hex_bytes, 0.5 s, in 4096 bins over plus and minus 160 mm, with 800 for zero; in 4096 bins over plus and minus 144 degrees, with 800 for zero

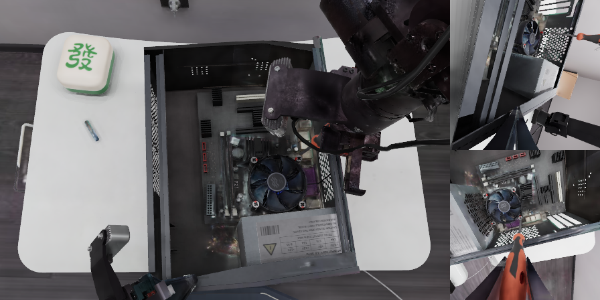R 139 455 152, -7 100 5, 18 -3 98, 23. L -40 526 -28, 71 58 39, 50 -81 29, 0. Camera 706, 1 96 27, 100 -1 0

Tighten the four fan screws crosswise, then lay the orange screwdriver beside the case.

7CD7E68938007FC7C2FFF8027A28247FE8007FDFFF
